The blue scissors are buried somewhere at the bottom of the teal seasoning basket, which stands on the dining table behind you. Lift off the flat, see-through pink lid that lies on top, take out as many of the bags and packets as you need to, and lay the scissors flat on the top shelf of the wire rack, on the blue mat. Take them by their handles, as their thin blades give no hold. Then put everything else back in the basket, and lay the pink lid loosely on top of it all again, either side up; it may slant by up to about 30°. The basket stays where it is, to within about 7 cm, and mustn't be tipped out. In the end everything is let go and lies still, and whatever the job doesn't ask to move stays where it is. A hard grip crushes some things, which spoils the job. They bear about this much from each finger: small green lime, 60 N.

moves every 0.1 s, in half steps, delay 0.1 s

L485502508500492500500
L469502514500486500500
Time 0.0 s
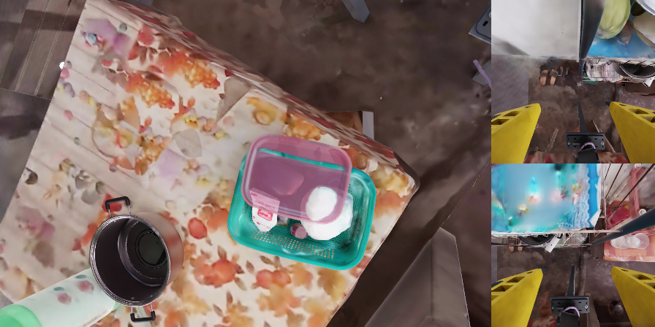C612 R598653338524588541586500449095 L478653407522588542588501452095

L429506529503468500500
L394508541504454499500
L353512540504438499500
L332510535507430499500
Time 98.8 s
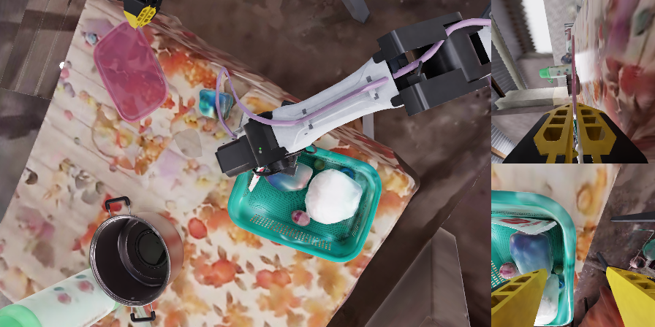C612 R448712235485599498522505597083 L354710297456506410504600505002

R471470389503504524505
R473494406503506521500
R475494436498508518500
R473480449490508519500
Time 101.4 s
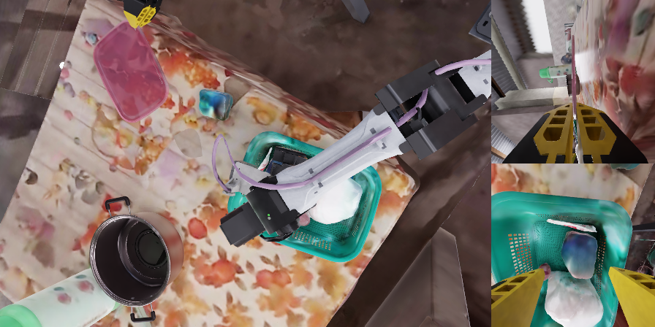C612 R444709215471596504523502597088 L354710297456506410504600505002

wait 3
R499504501
R499510501
R497516503503502500500
R496534504507502499500
R494550505510504499500
R491568508513504499505
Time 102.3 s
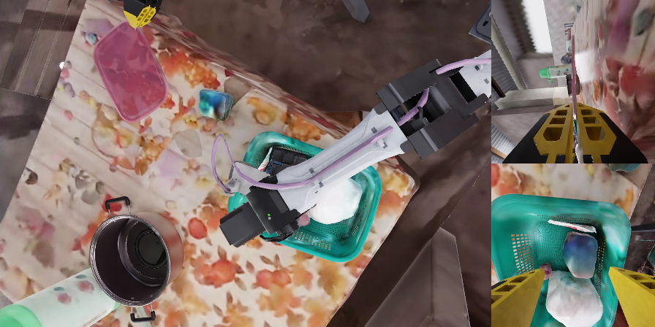C612 R443708215470595504523503597088 L354710297456506410504600505002

R491588508513504496505
R493602507513504494500
R493608504512504492500
R493604504510504493500
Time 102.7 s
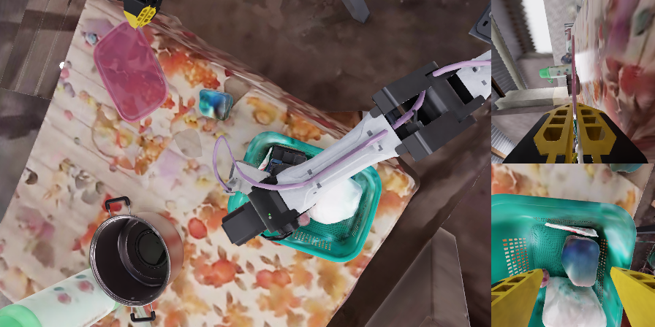C612 R442713216469595507524501597093 L354710297456506410504600505002

R494594503509504495500
R496580504507502496500
R497572505507502496500
R501564507507502496500
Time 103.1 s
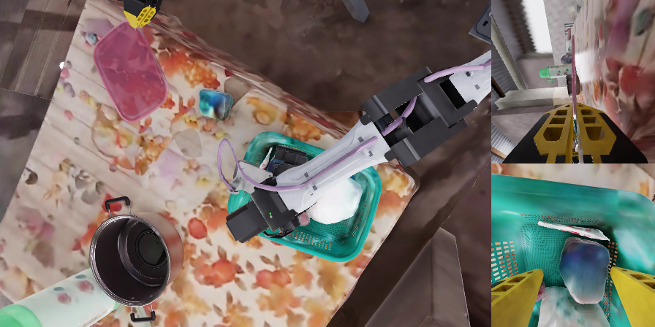C612 R441720215470595507524500597093 L354710297456506410504600505002

R502560509509502495500
R504556510509502495500
R504554510509502495500
R505554509509502495500
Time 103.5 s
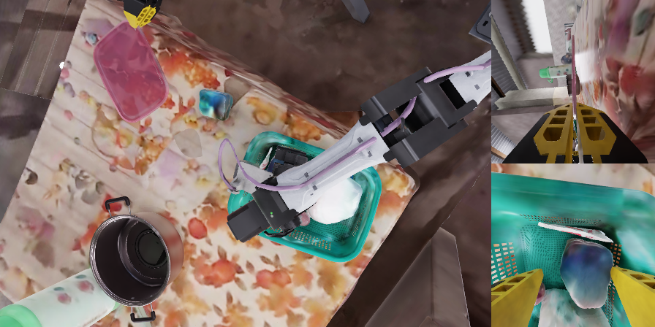C612 R440720215469595507524501597093 L354710297456506410504600505002

R507554510509502492500
R507550507507502493500
R505534506506502495500
R504512507
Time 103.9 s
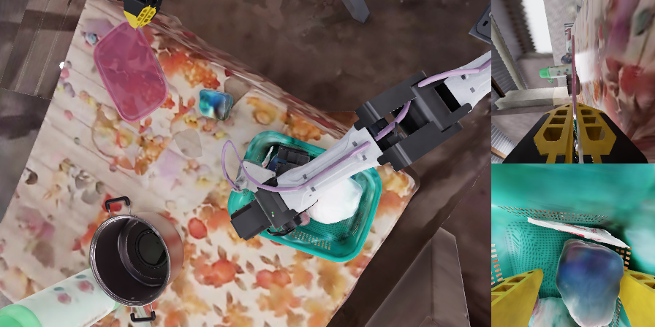C612 R441726215470595509524498597093 L354710297456506410504600505002

R504506507
R504506507
R504506507
R504506507
R504504504
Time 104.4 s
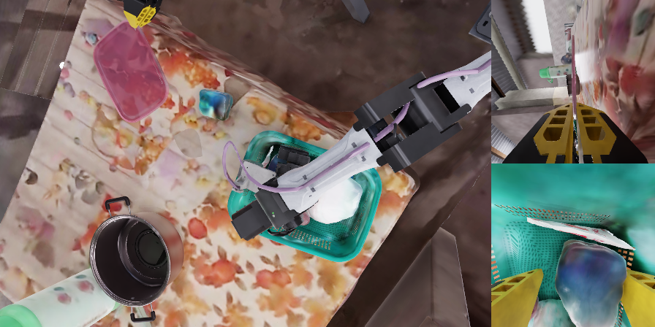C612 R441727215470595510525498597093 L354710297456506410504600505002

R503502503
R504500502
hold
hold
hold
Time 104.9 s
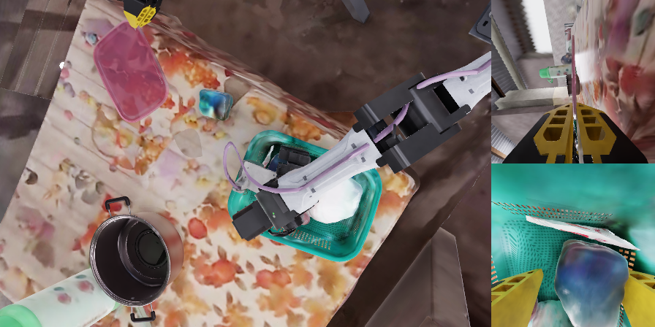C612 R441727215470595510525497597093 L354710297456506410504600505002

hold
hold
hold
hold
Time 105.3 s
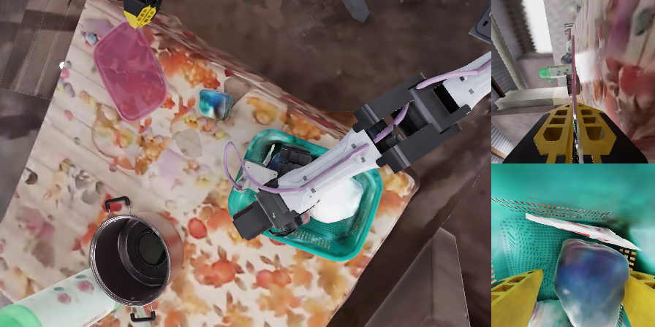C612 R441727215471595511525496597093 L354710297456506410504600505002

R499498499499500501492
R499498499499500501492
R496498498497500503484
R492496494496500504484
R493496493496500504484
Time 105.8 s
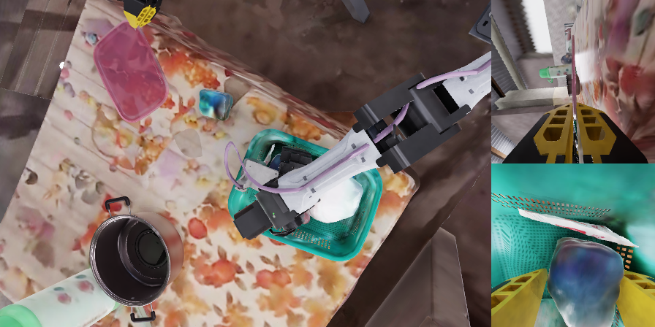C612 R442728216473595513525494597073 L354710297456506410504600505002

R493496493496500504484
R493498493496500504484
R493496493497500503484
R495496494497500503484
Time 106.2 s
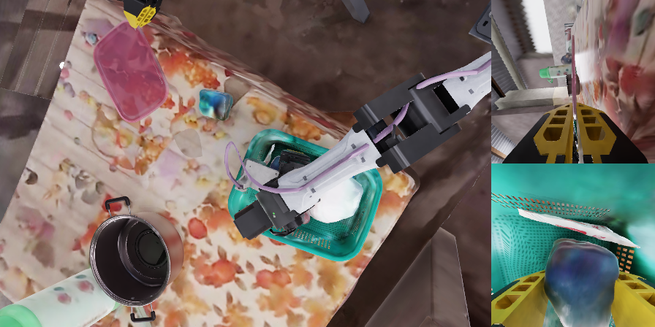C612 R442728216473595512525494597064 L354710297456506410504600505002

R495494494497500503492
R495494494497500503492
R495490494497500503492
R495486497
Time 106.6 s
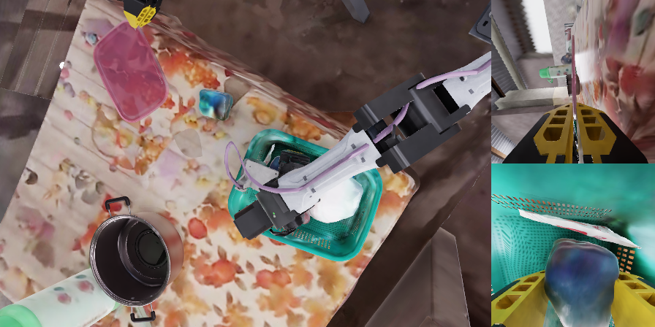C612 R442728216472595512525495597063 L354710297456506410504600505002

R493478498496498501490
R490468498494498503490
R483462499493498504490
R475454499490496504490
R467454502490496504490
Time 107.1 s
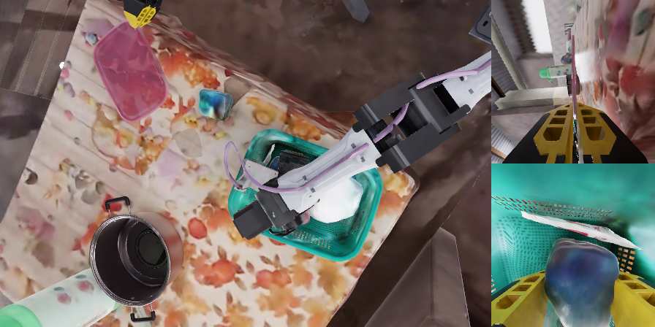C612 R441727216472595511525496597063 L354710297456506410504600505002

R464458508493496504490
R478468512497496500490
R491476511500494497490
R502468514
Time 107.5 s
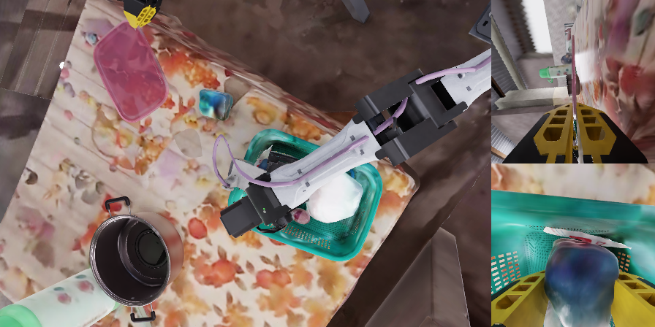C612 R437722215469595505525503597063 L354710297456506410504600505002

R509456516500496500490
R513430521499498501490
R519404524496500504490
R520382525494502508490
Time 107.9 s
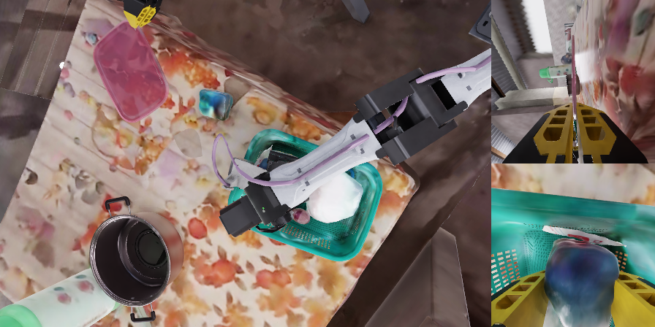C612 R438720216470595505524502597063 L354710297456506410504600505002

R521374527492502509490
R519396524495502507490
R519424524497502503490
R517456522
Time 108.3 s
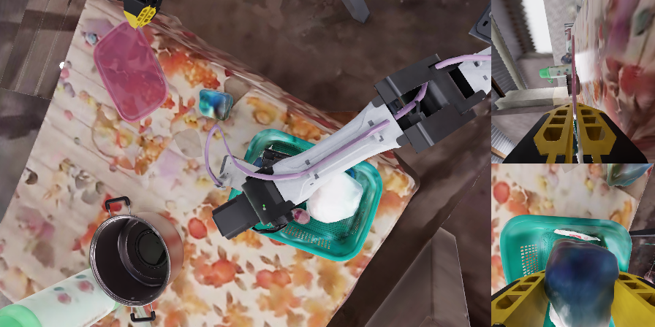C612 R439706217465594502524507597063 L354710297456506410504600505002

R513466518
R512466516
R511466515
R509466513
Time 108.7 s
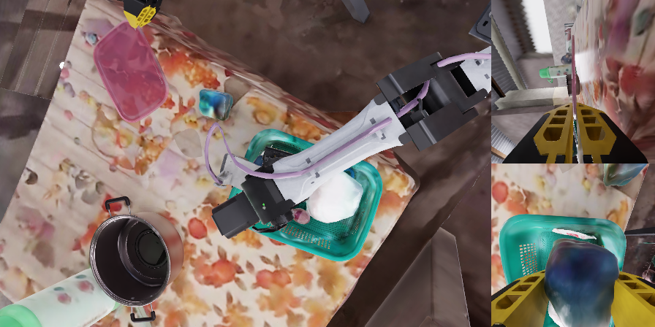C612 R440706218466594503525506597063 L354710297456506410504600505002

R509466513
R508468512
R505476506
R504490502
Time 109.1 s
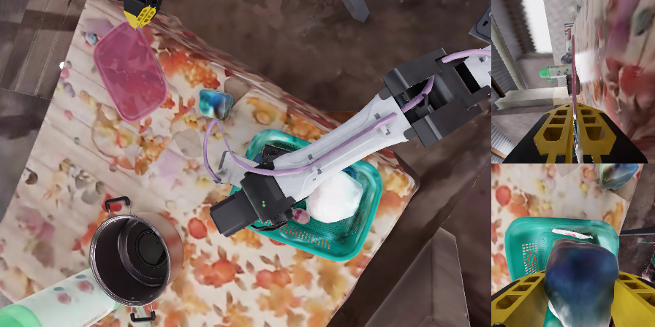C612 R440701220465594502525507596063 L354710297456506410504600505002

hold
R501506499
R499506499
R499506499
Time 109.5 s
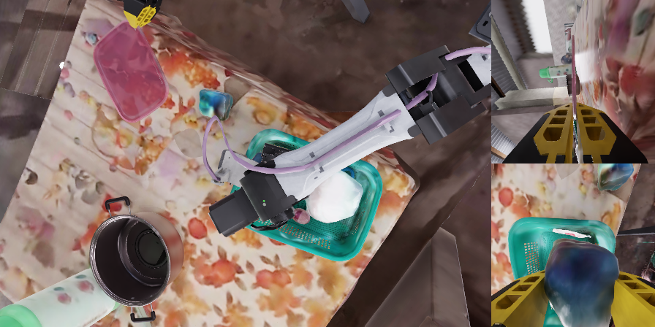C612 R441701220466594502525507596063 L354710297456506410504600505002

R499504499
R499504499
R499504499
R499504499
R499504499
R499504499
R499504499
R499504499
R499504499
R499504499
R499504499
R499504499
R496504504503494500490
R492504509503488500490
R485502522508470500490
R477502534513456499490
R469498549516438499490
R464496556520424501490
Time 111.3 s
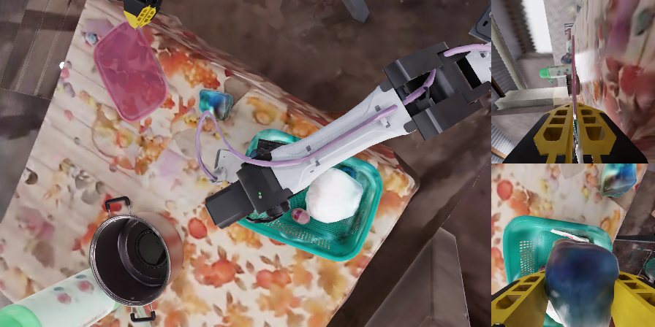C612 R439701223466594501513503599063 L354710297456506410504600505002

R464494559520414504490
R469490558521406505490
R472484552521402508490
R470472551519400512490
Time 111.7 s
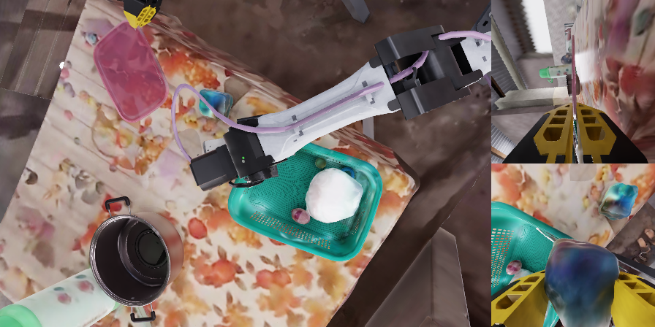C612 R433703234469595498476494597063 L354710297456506410504600505002

R469470546518400517490
R468470545516400518490
R467474541515398519490
R464478538513396521490
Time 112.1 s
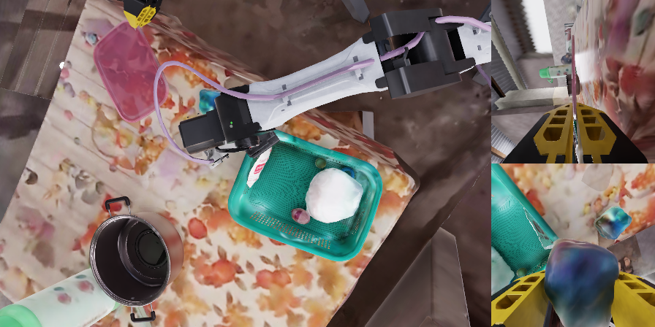C612 R429704244469595493437485576063 L354710297456506410504600505002

R461486532510396523490
R459494529510398523490
R461508519507408523490
R461526511506416519490
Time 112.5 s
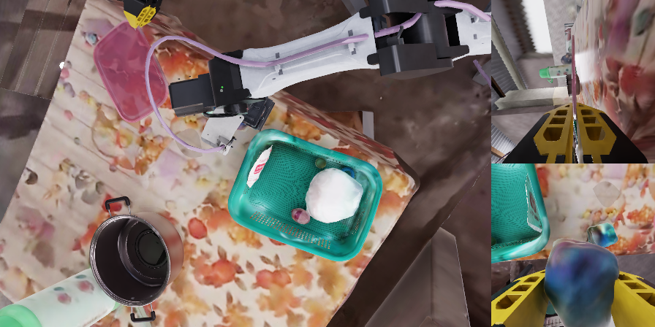C612 R424704253467593484411476540063 L354710297456506410504600505002

R470548497502434511490
R475562487500448506490
R481568479497464500490
R483568475495474497490
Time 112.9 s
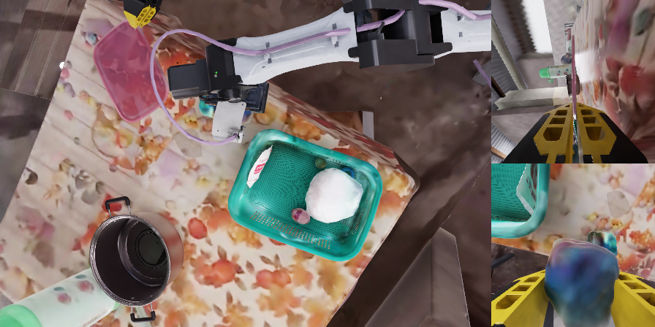C612 R420712256471593478405472511063 L354710297456506410504600505002

R483558472492482497490
R486550467492486497490
R491536460492490497490
R495526456492492497490
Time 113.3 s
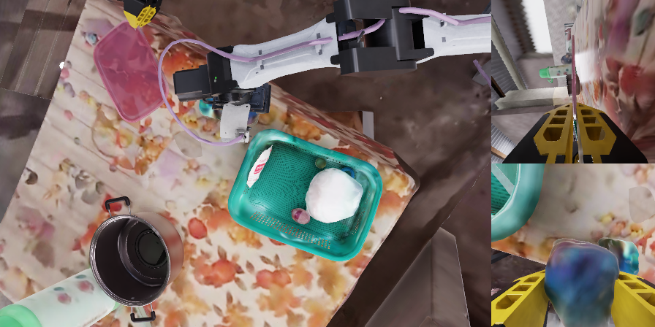C612 R419723254476594476403476505063 L354710297456506410504600505002

R498520453493492498490
R501518450492492497490
R504520456493494495490
R502520466493496495490
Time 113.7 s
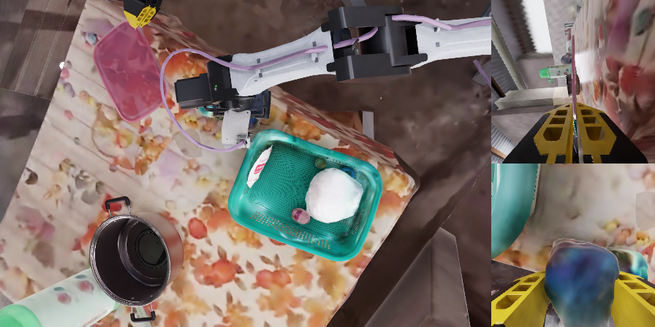C612 R417727250477594476403476502063 L354710297456506410504600505002

R504516475493498495490
R505514479493500495490
R505512482493500495490
R505512482493500495490
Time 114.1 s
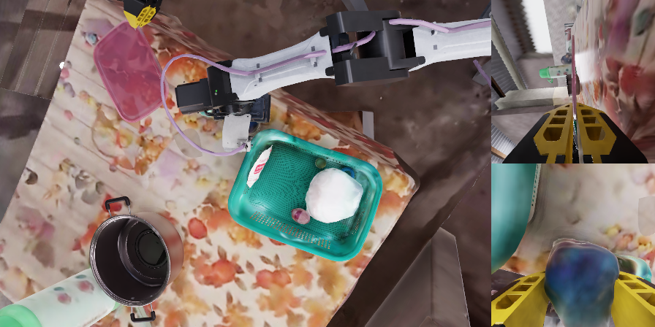C612 R417728249477594475403476501063 L354710297456506410504600505002

R505512482495498497490
R505512482495498497490
R505512482493498495490
R507512483495498497490
R506510486
R503504495
R504504496
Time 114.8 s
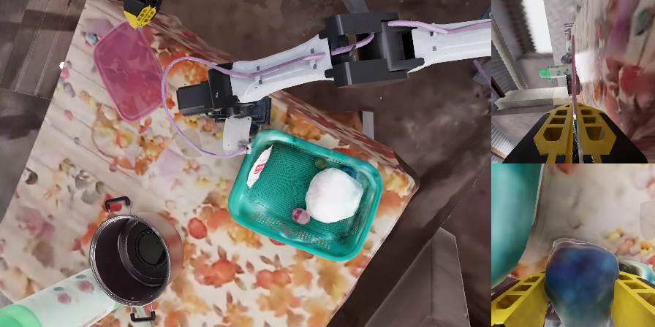C612 R417729247477594473403477501063 L354710297456506410504600505002

R504504499
R506506500
R506504500
R506504500
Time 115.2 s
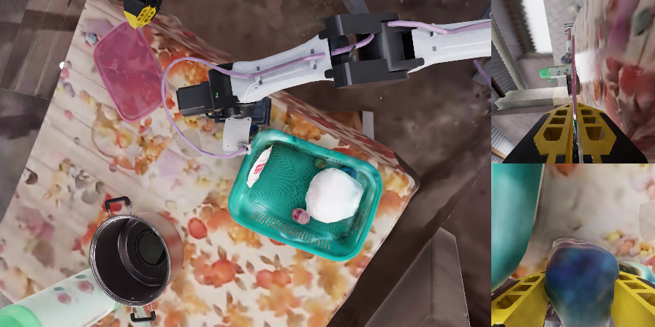C612 R417729247477594473403477501063 L354710297456506410504600505002

R506502500
R506502500
R506500500
R506500500
R506500500
R506500500
R506500500
R506500500
R504500502
R504500502
hold
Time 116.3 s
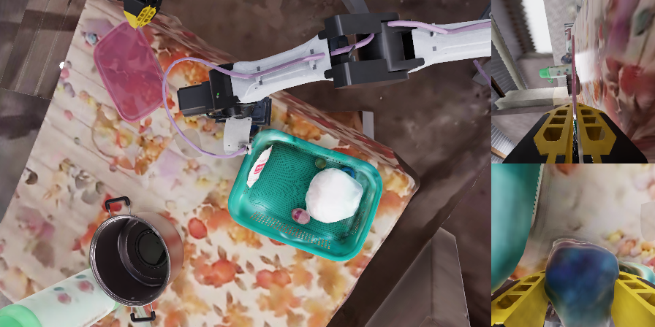C612 R417729247477593473403477501063 L354710297456506410504600505002

R503498500499500499514
hold
hold
R494490503500502503494
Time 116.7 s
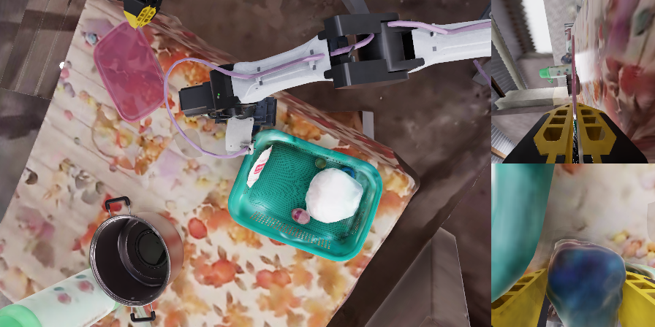C612 R419730246480594472402479501075 L354710297456506410504600505002

R489486502501502504504
R489486502
R489484502500502506508
R486482502500502506500
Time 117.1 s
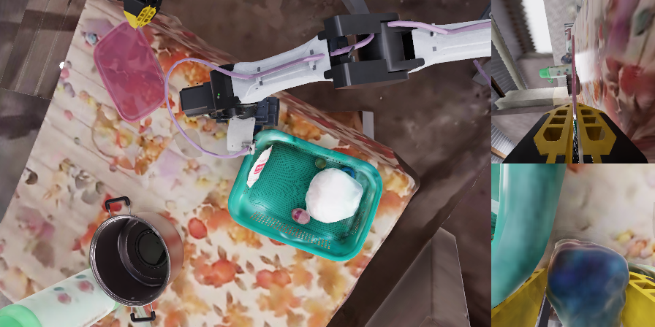C612 R420730247481594473402481501079 L354710297456506410504600505002

R484480501500502506500
R484480501500502508500
R482480500500500508500
R482482500500500508500
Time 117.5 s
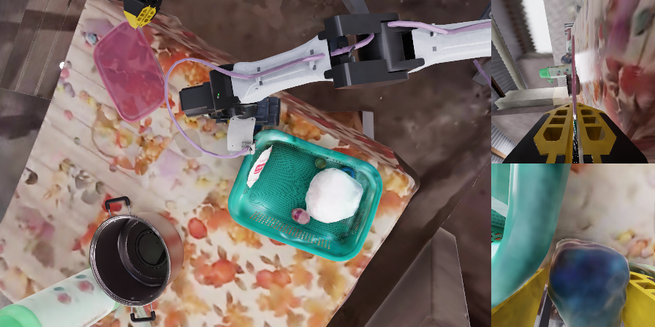C612 R420730247482594473402481501081 L354710297456506410504600505002

R482482500500500508500
R484484501500500508500
R486488502500500506500
R490490501
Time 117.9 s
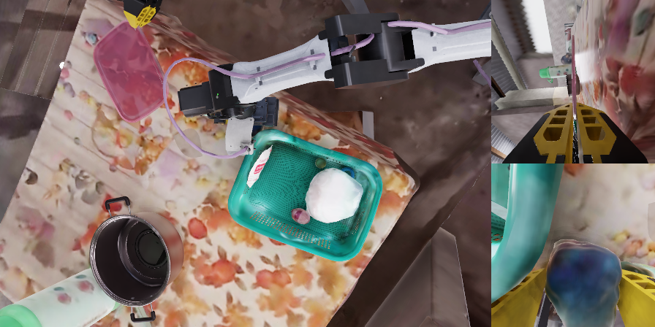C612 R419729246480594472402480501081 L354710297456506410504600505002

R491492502
hold
R501504504
R500504503
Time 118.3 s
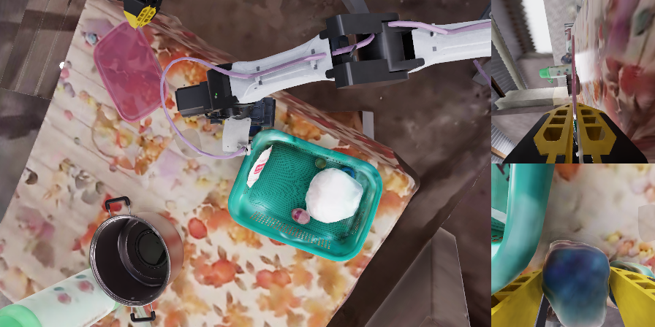C612 R418727246478594472402478501081 L354710297456506410504600505002

R501504501
R501504501
R501504501
R501504501
R501504501
R501504501
R501504501
R501506501
R501504501
R501504501
R501504501
R501504501
R501504499
R500504500
R501504501
R501500504
R503494506
R505482512501502501500
R505468517
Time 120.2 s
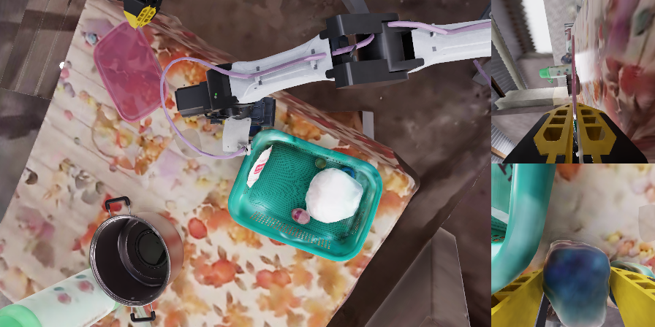C612 R418727246479594472402478501081 L354710297456506410504600505002

R509442525501502507500
R511416530501504510500
R514386531499506514500
R509360525499506517500
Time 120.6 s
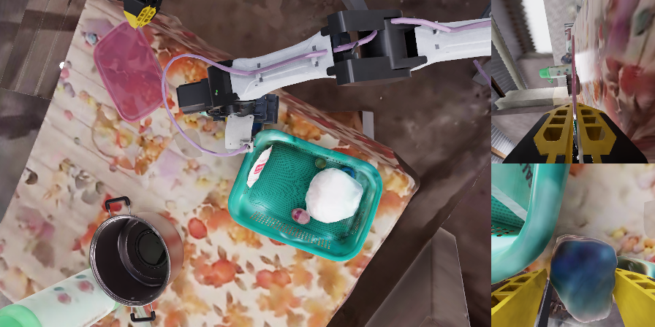C612 R420724249479594473402479502081 L354710297456506410504600505002

R525356507501508513500
R541366492503512506500
R564384467504516496500
R581398441506520489500
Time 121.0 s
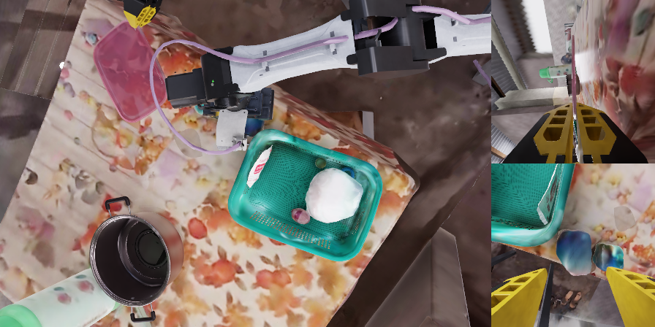C612 R423709250475594475403475504081 L354710297456506410504600505002

R601420409505522485500
R613440399505524482500
R624458402505528479500
R629472414508532476500
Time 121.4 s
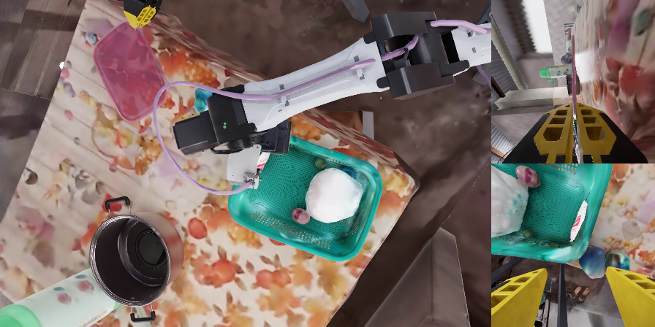C612 R437700235482596479402483508081 L354710297456506410504600505002

R629484422510534478500
R626488425510532481500
R619492426509532484500
R607494425508530488500
